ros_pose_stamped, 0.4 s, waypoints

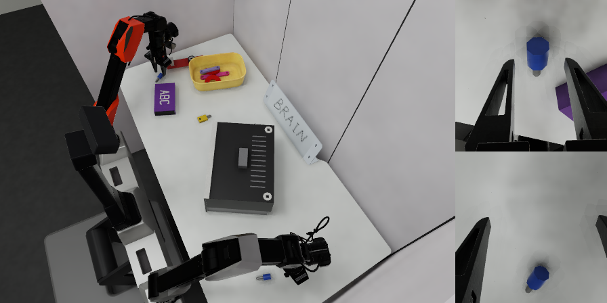R 390 -451 58, 25 11 -96, 5 -99 -10, 79. L 311 517 43, -9 -5 -100, 51 -86 0, 38. Camera 107 -571 1157, 23 45 -86, 90 -45 0
right_pose: {position: {x: 0.3898, y: -0.4514, z: 0.0579}, orientation: {x: -0.991, y: -0.016, z: -0.125, w: 0.052}}
right_gripper: {position: 0.0791}
left_pose: {position: {x: 0.3106, y: 0.5174, z: 0.0426}, orientation: {x: 0.963, y: 0.265, z: -0.048, w: 0.013}}
left_gripper: {position: 0.0376}

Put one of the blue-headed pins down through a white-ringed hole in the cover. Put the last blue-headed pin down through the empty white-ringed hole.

right_pose: {position: {x: 0.3171, y: -0.4452, z: 0.0617}, orientation: {x: -0.988, y: 0.148, z: 0.031, w: 0.014}}
right_gripper: {position: 0.0800}
